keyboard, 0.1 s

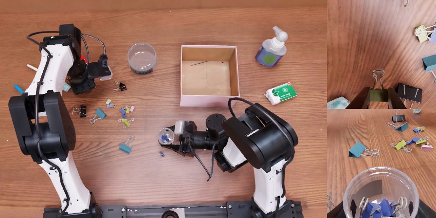R 5 878 210, -94 30 14, 15 1 99, 50. L -262 845 371, 0 100 -2, 40 -2 -92, 18. Camera 908, -1 94 33, 100 1 0

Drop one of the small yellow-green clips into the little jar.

R> x6 L> x6
